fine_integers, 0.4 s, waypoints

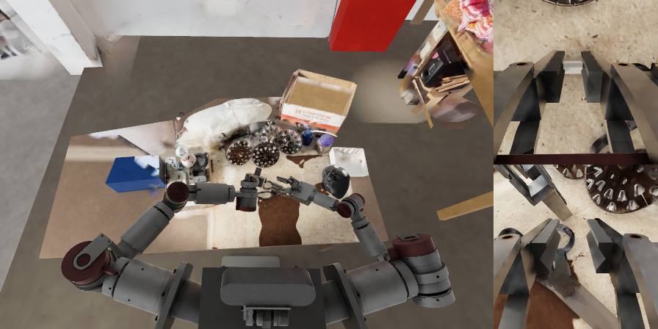R 428 -113 59, 52 66 -54, 79 -62 0, 27. L 467 -27 18, 43 -15 -89, -31 -95 1, 16. Camera -2 38 1191, 42 0 -91, 0 -100 1
42753,-11335,5930,-21916,-10649,-12048,2659,46666,-2685,1844,29413,-4706,7018,1592

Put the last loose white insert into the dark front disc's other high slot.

42758,-11338,5933,-21901,-10653,-12039,2744,42271,4819,2526,26105,-4743,13363,1398
